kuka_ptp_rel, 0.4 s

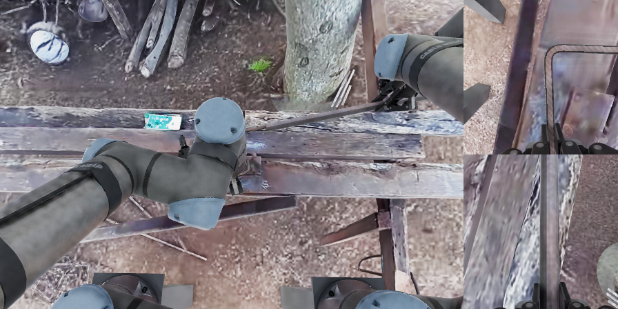R joints -95 -106 -112 -56 104 -108, 499 -362 68, -5 24 -97, 98 21 0, 21. L joints -106 -87 -141 -40 88 -122, 305 17 45, 4 -5 -100, 96 28 3, 9. Camera 72 6 758, 38 2 -93, 2 -100 -1

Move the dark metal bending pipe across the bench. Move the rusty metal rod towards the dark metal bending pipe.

R: PTP_REL {A1 -1.36, A2 0.59, A3 -1.79, A4 1.03, A5 0.52, A6 0.47}
R: GRIP(0.3)
L: PTP_REL {A1 3.74, A2 1.90, A3 -1.61, A4 -1.11, A5 0.19, A6 5.59}
L: GRIP(0.2)
